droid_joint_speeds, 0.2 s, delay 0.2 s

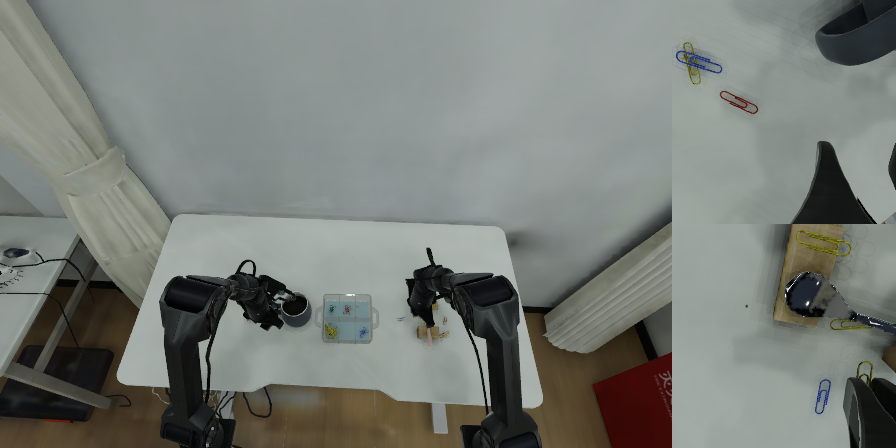R joints 16 133 -69 -2 31 90, 352 -200 58, -1 0 -100, -94 -34 1, 7. L joints -12 119 -52 5 28 10, 297 242 81, -3 1 -100, -47 -88 0, 35. Camera -84 10 1135, 57 3 -82, 4 -100 -1

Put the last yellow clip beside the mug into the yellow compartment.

[0.00, 0.00, 0.00, 0.00, 0.00, 0.00, 1.00, 0.38, 0.37, -0.57, -0.07, 0.19, 0.94, 0.64]
